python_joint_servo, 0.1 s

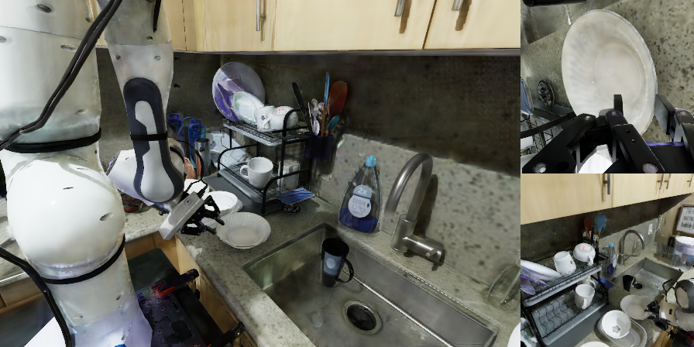R joints 0 5 39 -163 -112 138 73, 338 156 230, 67 -21 -71, -67 24 -70, 32. Camera -11 -401 705, 63 66 -41, 74 -68 3
arm.servo_j([-0.009, 0.087, 0.684, -2.851, -1.947, 2.404, 1.275])
arm.gripper.move(0.032)

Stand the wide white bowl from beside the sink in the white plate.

arm.servo_j([-0.027, 0.249, 0.641, -2.794, -2.083, 2.325, 1.342])
